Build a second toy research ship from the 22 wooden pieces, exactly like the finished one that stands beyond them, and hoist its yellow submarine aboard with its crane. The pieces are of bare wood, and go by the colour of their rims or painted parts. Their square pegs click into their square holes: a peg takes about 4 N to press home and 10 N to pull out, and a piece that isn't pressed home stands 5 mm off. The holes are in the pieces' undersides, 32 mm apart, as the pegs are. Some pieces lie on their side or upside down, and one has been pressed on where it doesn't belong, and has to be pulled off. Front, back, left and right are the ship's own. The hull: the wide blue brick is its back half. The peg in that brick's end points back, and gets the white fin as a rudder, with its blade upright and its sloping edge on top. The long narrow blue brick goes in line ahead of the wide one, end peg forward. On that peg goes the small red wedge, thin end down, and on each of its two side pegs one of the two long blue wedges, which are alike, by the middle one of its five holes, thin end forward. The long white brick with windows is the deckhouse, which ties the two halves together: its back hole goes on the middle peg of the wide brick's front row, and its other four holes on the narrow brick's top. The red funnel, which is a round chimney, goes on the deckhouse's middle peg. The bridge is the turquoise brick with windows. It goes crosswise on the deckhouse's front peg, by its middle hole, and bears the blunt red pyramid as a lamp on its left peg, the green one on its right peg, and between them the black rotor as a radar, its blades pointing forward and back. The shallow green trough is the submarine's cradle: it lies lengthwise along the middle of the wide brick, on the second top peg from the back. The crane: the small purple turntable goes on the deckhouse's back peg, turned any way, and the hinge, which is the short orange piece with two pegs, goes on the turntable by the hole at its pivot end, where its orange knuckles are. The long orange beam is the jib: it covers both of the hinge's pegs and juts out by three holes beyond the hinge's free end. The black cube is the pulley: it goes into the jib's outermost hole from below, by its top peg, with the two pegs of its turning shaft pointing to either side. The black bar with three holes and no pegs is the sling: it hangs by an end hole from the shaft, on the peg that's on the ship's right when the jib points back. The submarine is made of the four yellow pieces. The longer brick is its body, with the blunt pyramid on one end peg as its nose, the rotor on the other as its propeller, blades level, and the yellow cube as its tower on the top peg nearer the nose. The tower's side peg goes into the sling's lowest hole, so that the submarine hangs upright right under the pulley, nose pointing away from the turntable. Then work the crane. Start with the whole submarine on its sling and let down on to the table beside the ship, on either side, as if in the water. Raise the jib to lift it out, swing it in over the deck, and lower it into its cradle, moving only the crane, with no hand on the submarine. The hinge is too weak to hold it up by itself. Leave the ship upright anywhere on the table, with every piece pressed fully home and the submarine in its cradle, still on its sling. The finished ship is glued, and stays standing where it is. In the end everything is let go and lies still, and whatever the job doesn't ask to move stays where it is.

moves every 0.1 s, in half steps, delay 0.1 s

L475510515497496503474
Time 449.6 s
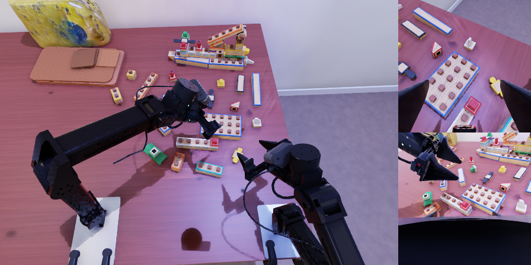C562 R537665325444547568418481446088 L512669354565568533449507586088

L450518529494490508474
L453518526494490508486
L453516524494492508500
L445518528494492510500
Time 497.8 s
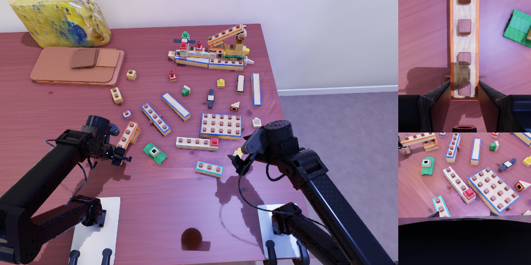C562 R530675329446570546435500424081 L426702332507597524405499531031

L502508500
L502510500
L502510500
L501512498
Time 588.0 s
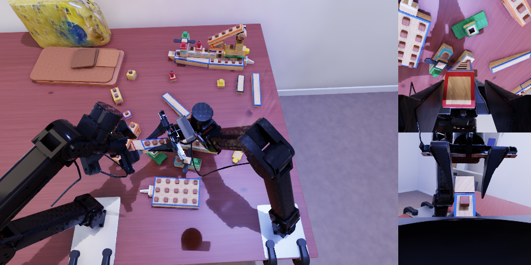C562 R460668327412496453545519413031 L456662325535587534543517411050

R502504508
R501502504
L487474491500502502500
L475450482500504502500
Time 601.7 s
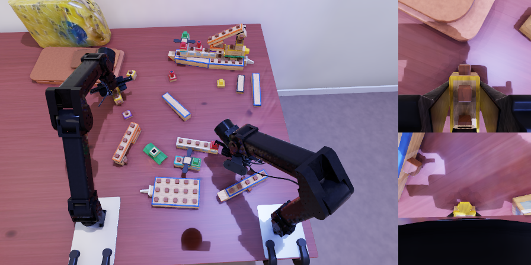C562 R536708338512596524589500455031 L410709409491597522409501459031

R481448490475496523490 L537434460507526478490
R472462487472494528490 L547454449506528476490
R465470484475494525490 L547466451507526478490
R467476484478496520490 L542472461506522482490
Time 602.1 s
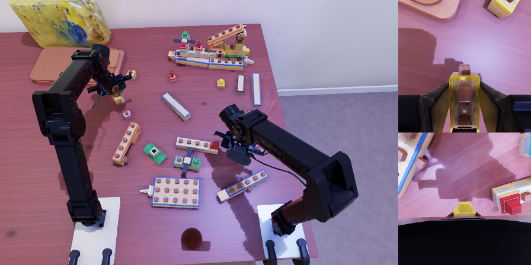C562 R531699337496599510590508457031 L419699399509597524405516473031

R467474486480496519490 L544472462508524482490
R466472488479496522490 L545470458507524480490
R468476487481496521490 L542470461508522482490
R466476488479498522490 L544470462508522482490
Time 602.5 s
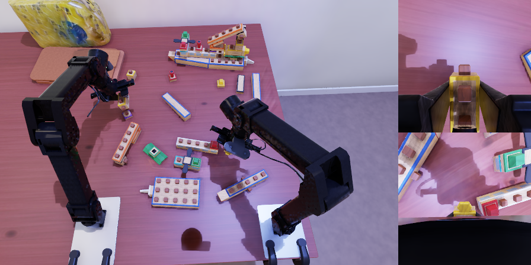C562 R525694336482598498589515458031 L427695390525594524405529486031

R464472487479498522490 L547470457507524480490
R466474488480496519490 L544470460507522480490
R467472486479496522490 L543470458507522480490
R466470486477496522490 L546470455507524480490
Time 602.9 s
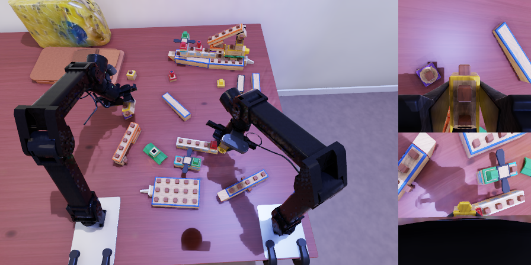C562 R518689335470594485588522457031 L436691381540589522409542498031

R468472487481498521490 L545470458508524482490
R466472486481498521490 L546470455507524480490
R464470488477496522490 L549472450507524478490
R466472488478496520490 L546474455507522480490
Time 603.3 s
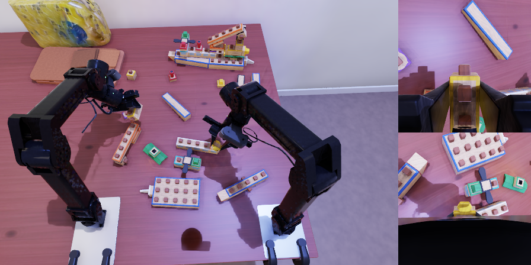C562 R512683333457586474585529456031 L445686372555582517416553512031

R467472486479498522490 L546474455507522480490
R466468486477498522490 L547476451509524477490
R468470489479498522490 L544478456507522480490
R467474486478496520490 L546482455509522477490
